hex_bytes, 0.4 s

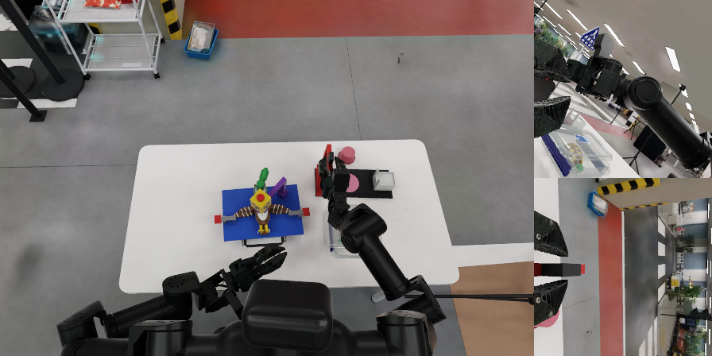R 232 1101 638, 3 29 96, 100 -1 -3, 29. L 53 1071 296, 86 -8 50, 35 81 -47, 18. Camera 1280, 0 89 45, 100 -1 0

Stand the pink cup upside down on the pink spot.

8757FD62E80180A802A3E800800800800800800D06
